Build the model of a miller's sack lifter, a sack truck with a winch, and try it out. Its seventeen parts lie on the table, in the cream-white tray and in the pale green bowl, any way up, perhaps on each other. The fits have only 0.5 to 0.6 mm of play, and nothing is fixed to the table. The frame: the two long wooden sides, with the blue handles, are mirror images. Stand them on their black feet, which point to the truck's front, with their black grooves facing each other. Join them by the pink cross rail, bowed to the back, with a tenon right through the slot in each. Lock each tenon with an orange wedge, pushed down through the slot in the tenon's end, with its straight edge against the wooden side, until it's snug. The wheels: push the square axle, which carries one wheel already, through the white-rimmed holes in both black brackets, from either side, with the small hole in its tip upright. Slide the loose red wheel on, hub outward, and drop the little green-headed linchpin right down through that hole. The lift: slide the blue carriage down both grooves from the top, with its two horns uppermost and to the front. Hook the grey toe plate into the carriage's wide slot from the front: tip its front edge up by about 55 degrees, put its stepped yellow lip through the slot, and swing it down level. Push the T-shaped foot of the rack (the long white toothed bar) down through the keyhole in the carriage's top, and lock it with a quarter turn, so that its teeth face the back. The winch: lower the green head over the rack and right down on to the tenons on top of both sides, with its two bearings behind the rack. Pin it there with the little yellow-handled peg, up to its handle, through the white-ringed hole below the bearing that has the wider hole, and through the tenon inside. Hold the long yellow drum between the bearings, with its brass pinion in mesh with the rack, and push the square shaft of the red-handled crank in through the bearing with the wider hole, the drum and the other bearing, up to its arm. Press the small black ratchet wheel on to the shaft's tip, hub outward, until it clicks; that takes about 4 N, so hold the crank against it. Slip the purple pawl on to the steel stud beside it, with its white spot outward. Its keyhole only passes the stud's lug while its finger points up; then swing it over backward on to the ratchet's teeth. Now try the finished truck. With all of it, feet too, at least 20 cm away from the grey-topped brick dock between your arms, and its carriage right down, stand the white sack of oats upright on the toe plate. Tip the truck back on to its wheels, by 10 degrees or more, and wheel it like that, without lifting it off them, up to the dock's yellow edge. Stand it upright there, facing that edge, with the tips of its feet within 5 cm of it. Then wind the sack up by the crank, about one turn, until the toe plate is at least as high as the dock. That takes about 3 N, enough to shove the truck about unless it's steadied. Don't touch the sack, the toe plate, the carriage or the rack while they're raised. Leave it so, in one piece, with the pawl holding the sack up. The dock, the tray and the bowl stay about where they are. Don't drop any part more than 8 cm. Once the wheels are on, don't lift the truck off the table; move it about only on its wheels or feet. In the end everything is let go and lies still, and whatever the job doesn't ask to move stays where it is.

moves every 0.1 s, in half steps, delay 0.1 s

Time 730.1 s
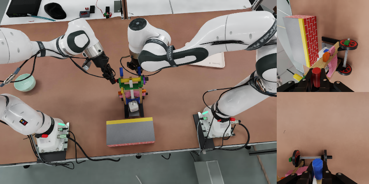C565 R500701376502600503600498509019e606596331 L465702357539580454493552585017e367594307

R504506502 L506512452
R504506502 L504504450
R504506502 L505500448
R504506502 L505492448
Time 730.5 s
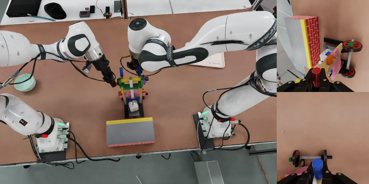C565 R500701376502600503600498509019e606596331 L465703353539580454494553585017e367594306

R504506502 L505486448
R504506502 L504480452
R504508502 L506474454
R504506502 L506468458
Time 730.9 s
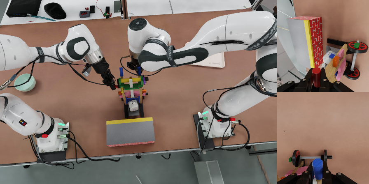C565 R500701376502600503600498509019e606596331 L465702348538580454494552585017e365594302

R504506502 L506464460
R504506502 L505458464
R504506502 L505454468
R504506502 L504450474
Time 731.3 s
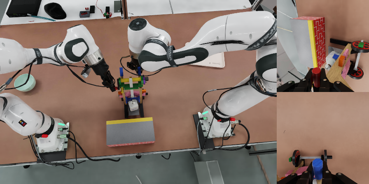C565 R500701376502600503600498509019e606596331 L465699344538580454495552586017e363594299

R504506502 L504450480
R504506502 L503450490502494500490
R504506502 L504450496502494500490
R504506502 L504450504
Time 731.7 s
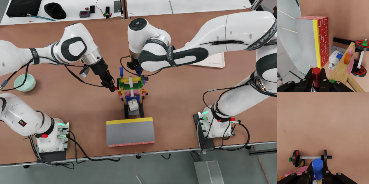C565 R500701376502600503600498509019e606596331 L466694342538580454495552586017e360594296

R504506502 L503448510
R504506502 L501456512
R504506502 L501468512
R504506502 L501478510
